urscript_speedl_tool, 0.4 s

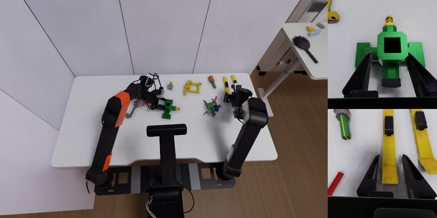R 426 903 624, 2 51 86, 100 0 -2, 36. L 20 881 517, 80 59 -10, -13 1 -99, 55. Camera 921, 1 87 49, 100 -1 0

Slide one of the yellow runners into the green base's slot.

speedl(in_tool([-0.002, 0.001, 0.015, 0.00, 0.00, 0.00]), a=5) # right
rq_move(156) # right
speedl(in_tool([0.002, -0.001, 0.016, 0.00, 0.00, 0.00]), a=5) # left
rq_move(106) # left
